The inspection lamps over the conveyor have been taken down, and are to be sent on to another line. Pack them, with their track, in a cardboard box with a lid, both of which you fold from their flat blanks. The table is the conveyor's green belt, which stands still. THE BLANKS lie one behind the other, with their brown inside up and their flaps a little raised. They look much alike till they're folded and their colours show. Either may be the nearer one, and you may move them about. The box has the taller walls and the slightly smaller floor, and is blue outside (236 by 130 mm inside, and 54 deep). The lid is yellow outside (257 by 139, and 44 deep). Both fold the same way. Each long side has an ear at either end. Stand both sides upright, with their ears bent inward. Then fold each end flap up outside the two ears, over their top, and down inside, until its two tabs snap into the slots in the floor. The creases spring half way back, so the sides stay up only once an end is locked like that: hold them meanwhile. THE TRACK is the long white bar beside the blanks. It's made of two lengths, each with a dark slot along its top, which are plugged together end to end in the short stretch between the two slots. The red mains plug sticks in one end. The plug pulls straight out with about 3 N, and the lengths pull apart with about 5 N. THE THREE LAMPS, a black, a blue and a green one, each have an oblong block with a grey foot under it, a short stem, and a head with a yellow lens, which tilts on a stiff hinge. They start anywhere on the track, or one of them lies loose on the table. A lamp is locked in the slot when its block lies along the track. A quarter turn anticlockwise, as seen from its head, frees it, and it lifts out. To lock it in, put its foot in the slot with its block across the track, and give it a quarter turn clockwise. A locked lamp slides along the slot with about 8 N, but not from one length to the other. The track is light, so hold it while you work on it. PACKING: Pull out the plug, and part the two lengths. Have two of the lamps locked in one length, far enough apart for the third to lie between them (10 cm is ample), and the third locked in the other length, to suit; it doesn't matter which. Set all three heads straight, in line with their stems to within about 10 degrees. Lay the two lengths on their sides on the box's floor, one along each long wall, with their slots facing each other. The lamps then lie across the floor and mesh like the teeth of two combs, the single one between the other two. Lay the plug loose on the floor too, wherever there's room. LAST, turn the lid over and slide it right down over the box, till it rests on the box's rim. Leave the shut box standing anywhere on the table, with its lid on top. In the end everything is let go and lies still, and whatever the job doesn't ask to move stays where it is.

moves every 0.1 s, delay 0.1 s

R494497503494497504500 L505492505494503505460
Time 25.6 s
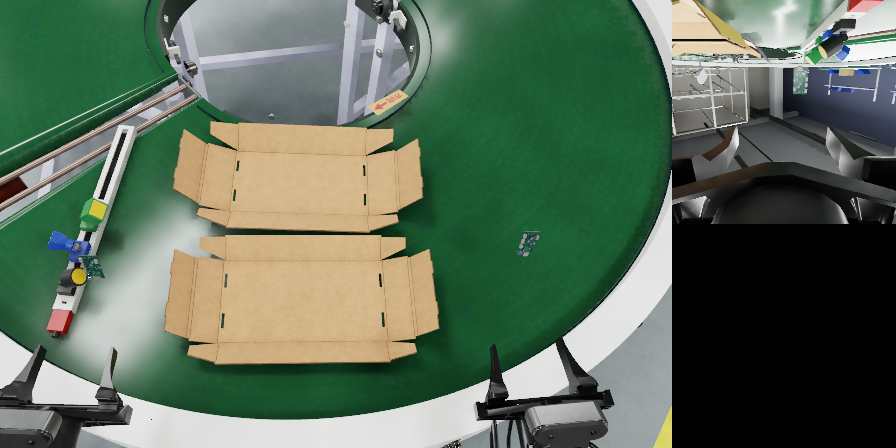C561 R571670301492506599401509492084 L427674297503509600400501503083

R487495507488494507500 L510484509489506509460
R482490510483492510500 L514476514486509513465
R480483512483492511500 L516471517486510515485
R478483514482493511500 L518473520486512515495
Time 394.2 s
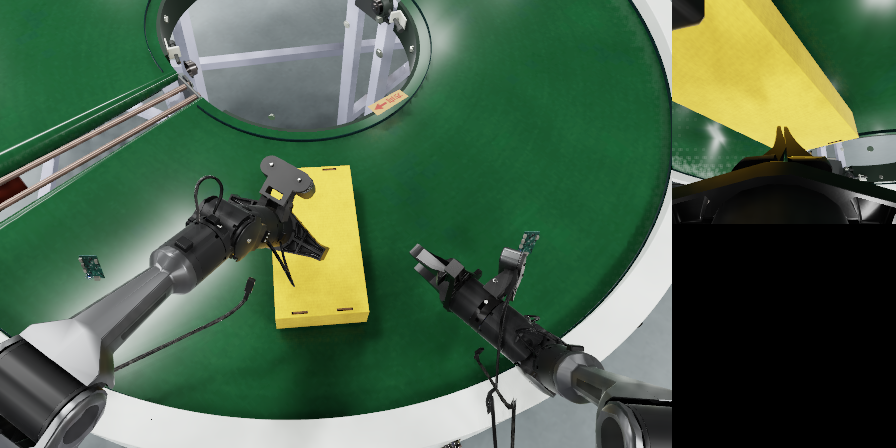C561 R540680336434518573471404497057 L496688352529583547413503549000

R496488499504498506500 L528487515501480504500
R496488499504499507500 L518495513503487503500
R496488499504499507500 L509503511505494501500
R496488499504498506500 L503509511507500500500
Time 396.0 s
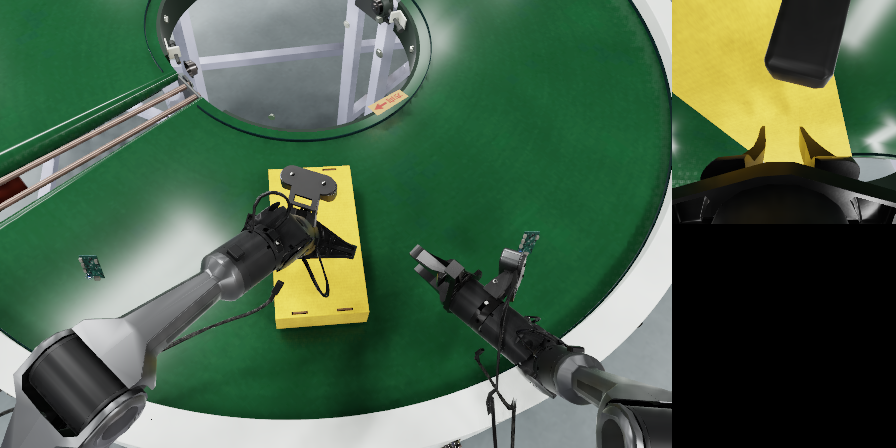C561 R540680336434518573471404497057 L497689347516587546405501531030

R496488500504499506500 L475471498507502500500
R497489500504499506500 L470480495506502501500
R497490500503499506500 L465487492505502501500
R497491500503499505500 L461491489504502502500
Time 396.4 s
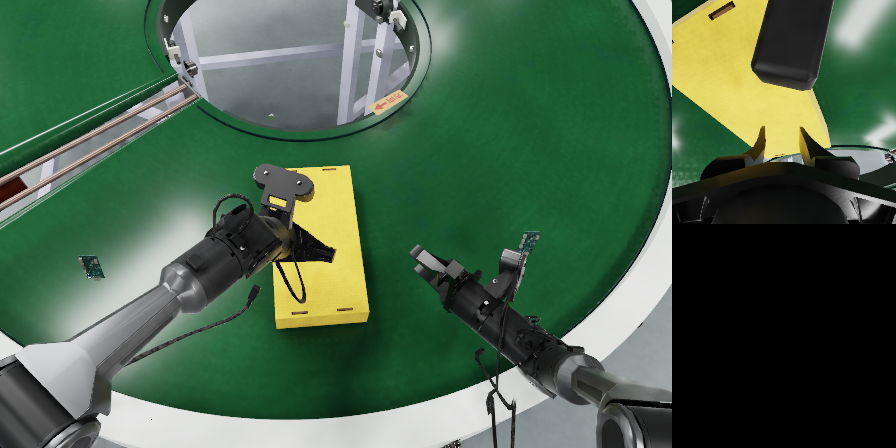C561 R540680336434518573471404497057 L488683342516587546405501531030

R497491500503499505500 L469491495505502501500
R498492500503499504500 L470491495505502501500
R498493500502499504500 L467492493504502501500
R498493500502499504500 L464493491504501501500
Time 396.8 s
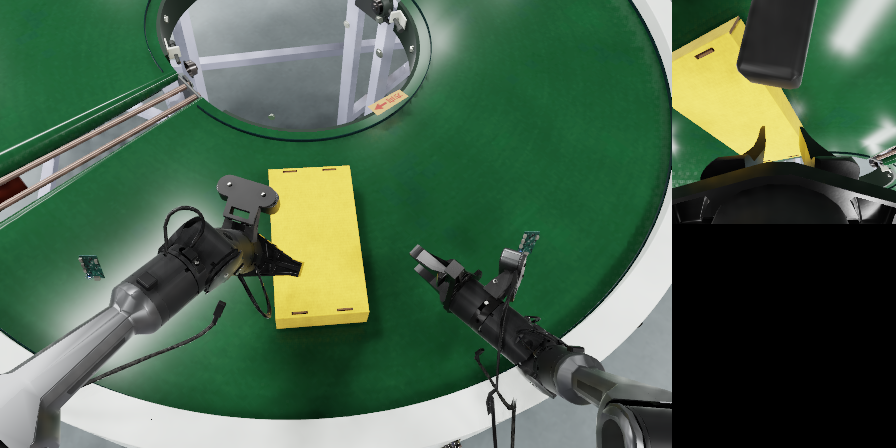C561 R540680335434518573471404497057 L477680335516588545405501531030

R499494500502499503500 L470495494504501501500
R499494501502500503500 L473497496504501502500
R499495501502500503500 L476498498504502502500
R499496501501500503500 L478499498504502502500
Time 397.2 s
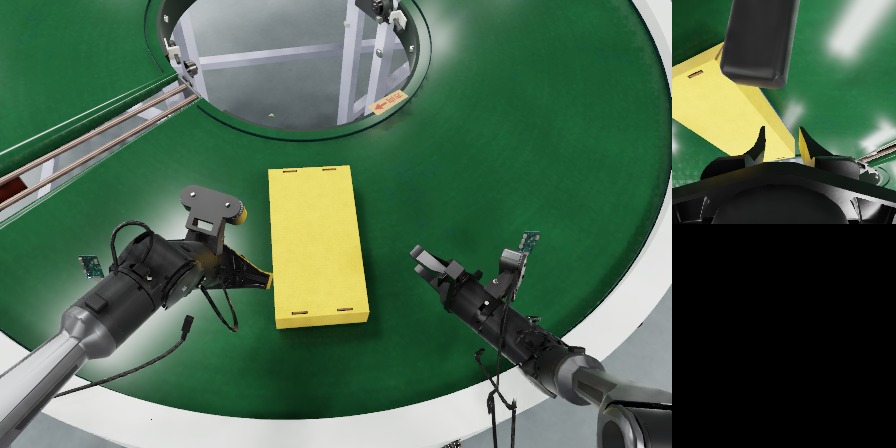C561 R540679335434518573471404496057 L468678330516588545405502530030

R499496501 L481500500504502502500
R500497501 L484501502503501502500
R500497501 L486501503503501502500
R500497501 L488502504503501502500
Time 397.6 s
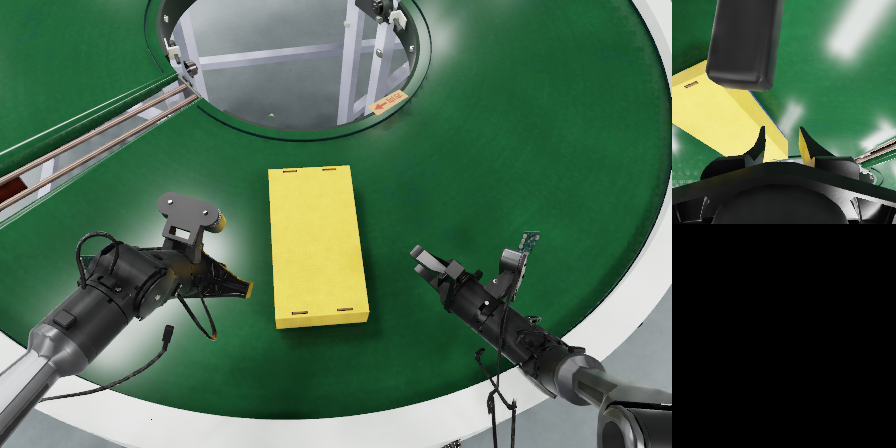C561 R540679335434517573471404496057 L463677327517588545405503530030

R499497501 L489502505504501502500
R499497501 L489503505504501502500
R500498501 L490503505503501503500
R499498501 L491503507503501503500
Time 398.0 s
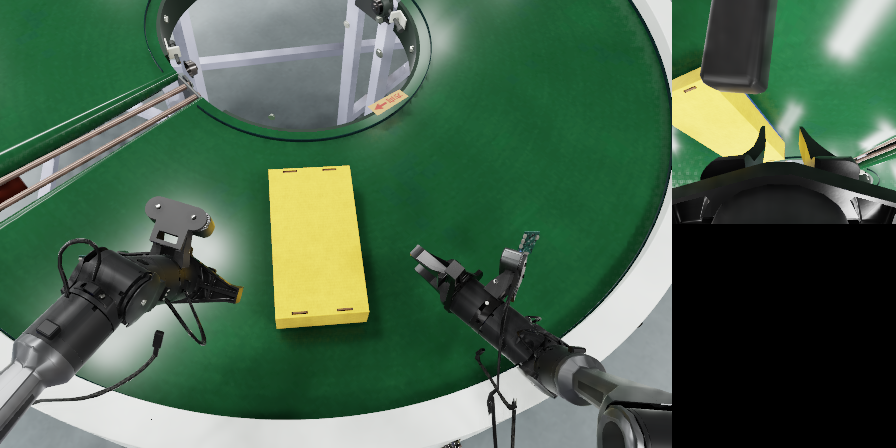C561 R540679335434517573471404496057 L461677325517588545405503530030

R499497501 L494503508503501502500
R499497501 L495504509504501502500
R499497501 L497504509504501502500
R499497501 L497504510504501502500
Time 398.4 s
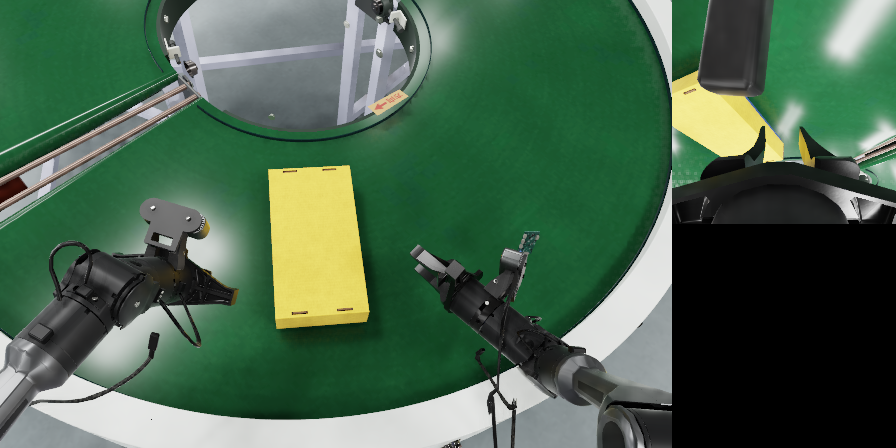C561 R540679335434517573471404496057 L460676324517588544405503530030

R499498501 L497503511504501502500
R499497501 L497504511504501502500
R499497501 L498503511504501502500
R499497501 L498503511504501502500
R499497501 L498503511504501502500
R499497501 L498503511504501502500
R499497501 L498503511504501502500
R499497501 L498503511504501502500
R499495500 L499503510503501502500
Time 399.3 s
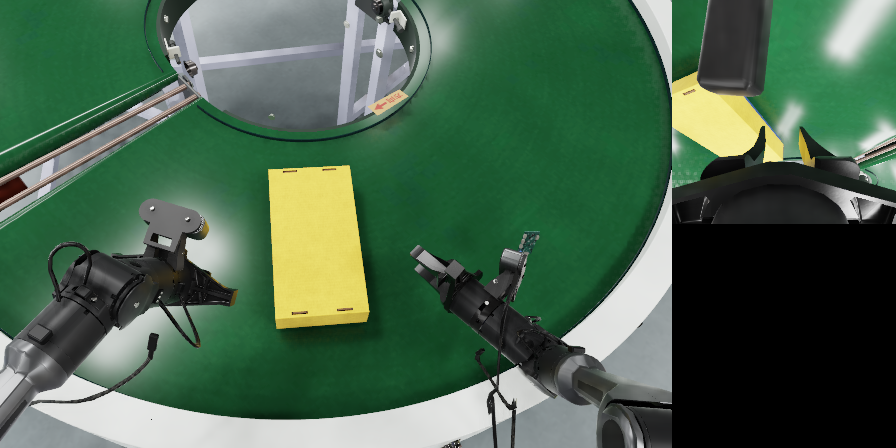C561 R540680336434518573471404497057 L460676325517588545405503530030

R498494500 L499504508502501502500
R498494500 L499503505
R498493500 L499502504
R498494499 L499502504
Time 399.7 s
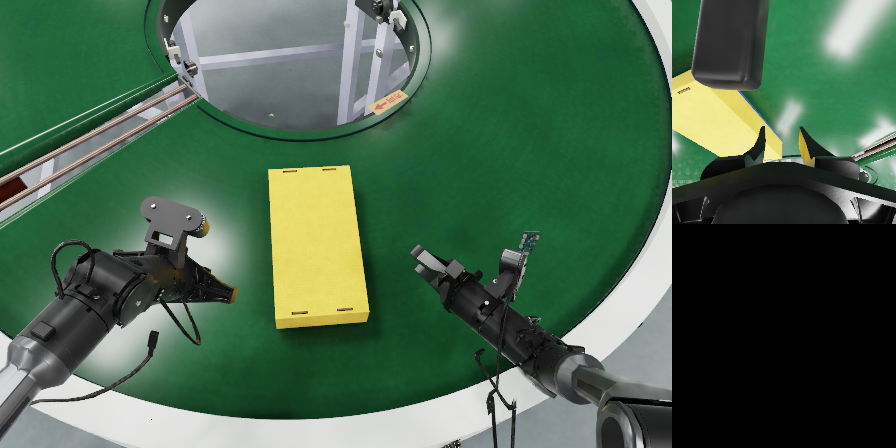C561 R540680336434518573471404498057 L460677326516587546405502531030

R498494499 L499502504
R498493499 L500502504
R498494499 L500502503
R498494499 L500502503
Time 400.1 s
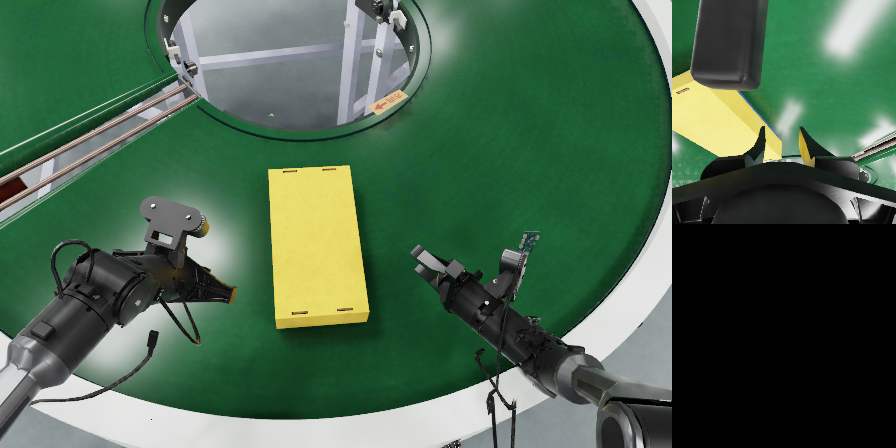C561 R540680336434518573471404498057 L459677326516587546405501531030

R498493499 L500501503
R498493499 L500501503
R498494499 L500502503
R498494499 L500502503
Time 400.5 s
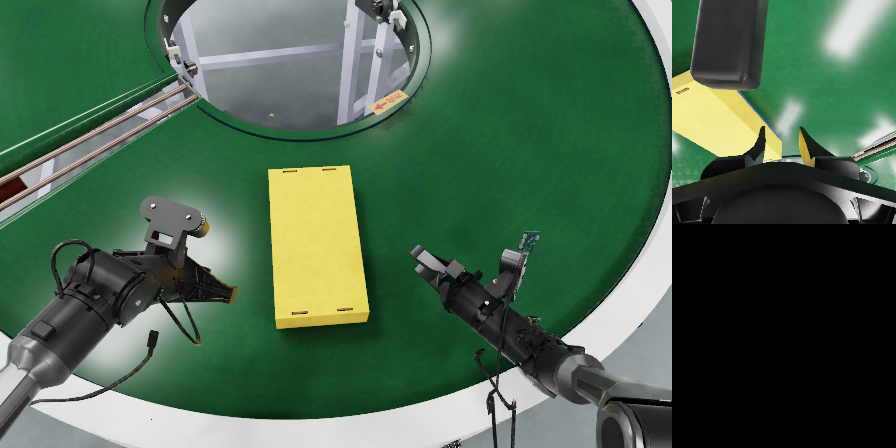C561 R540680336434518573471404498057 L459677326516587546405501531030

R498493499 L500501503
R498493499 L500502503
R498494499 L500502503
R498494499 L500501503
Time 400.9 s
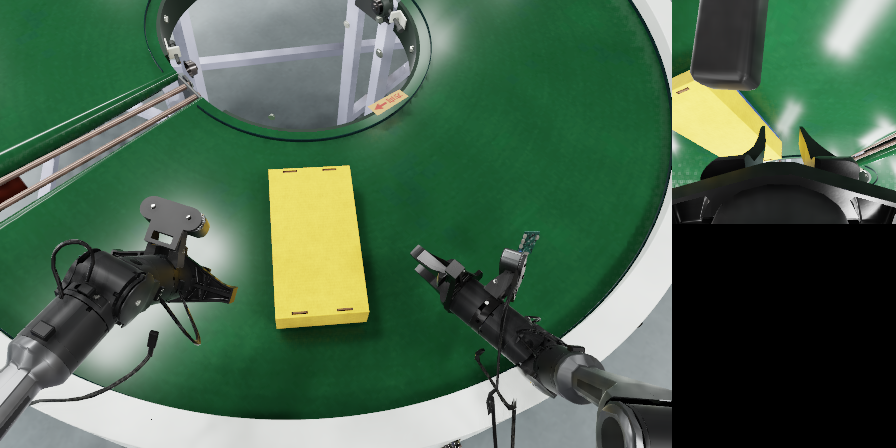C561 R540680336434518573471404498057 L459677326516587546405501531030

R498493499 L500501503
R498493499 L500502503
R498494499 L500502503
R498494499 L500501503
R498493499 L500501503
R498493499 L500502503
done
